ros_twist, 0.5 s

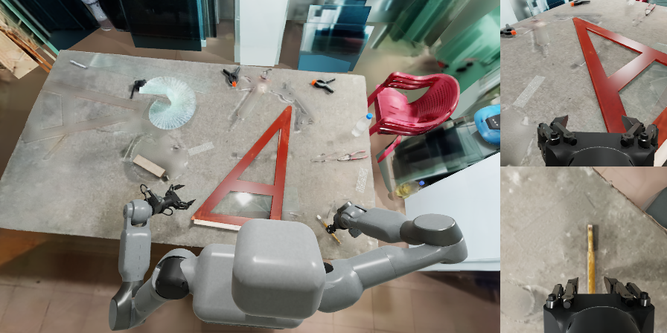R 260 -397 41, 0 0 -100, -64 77 -1, 44. L 347 313 173, 54 -50 -68, -71 -70 -5, 89. Camera 21 17 1404, 37 1 -93, 8 -100 2

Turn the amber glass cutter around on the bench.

right_twist: {linear: {x: -0.004, y: -0.002, z: -0.029}, angular: {x: 0.01, y: 0.01, z: 0.02}}
right_gripper: {position: 0.039}
left_twist: {linear: {x: 0.036, y: -0.099, z: -0.035}, angular: {x: 0.08, y: 0.06, z: -0.29}}
left_gripper: {position: 0.089}
